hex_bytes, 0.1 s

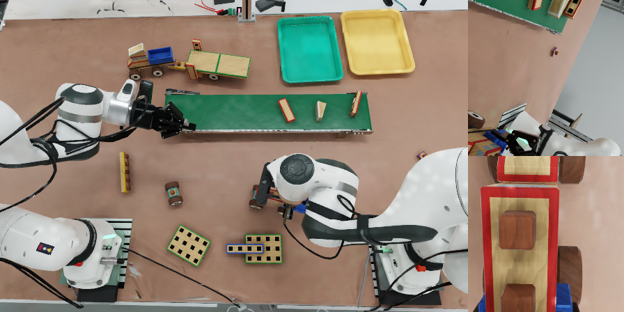R 147 909 142, 10 99 -3, 27 0 96, 53. L -157 754 342, 94 33 -12, 34 -85 40, 0. Camera 1024, -4 95 31, 100 4 0

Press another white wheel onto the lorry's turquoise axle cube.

800800800800800800DCD800800800800800800FFF
